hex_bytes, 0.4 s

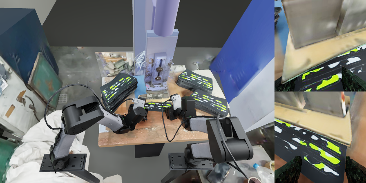R 191 837 464, -34 67 66, 92 8 39, 59. L 30 838 477, 33 46 83, 94 -6 -34, 58. Camera 853, 0 82 57, 100 0 0

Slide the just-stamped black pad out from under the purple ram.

7607587488DF6CE6FA5E966C8945E58CB519730638
